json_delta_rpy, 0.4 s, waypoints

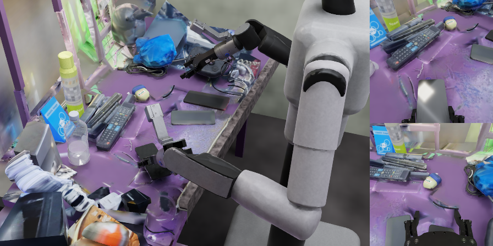R 462 -215 137, 79 13 -60, 17 -98 1, 70. L 440 152 29, 52 -51 -68, -71 -71 -2, 66. Camera 27 1017 930, 26 -74 -62, -94 -34 0

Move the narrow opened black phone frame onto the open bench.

{"left": {"position": {"x": -21.3, "y": 19.9, "z": -0.2}, "rotation": {"roll": -1.0, "pitch": 0.5, "yaw": 25.6}, "grip": 0.73}}
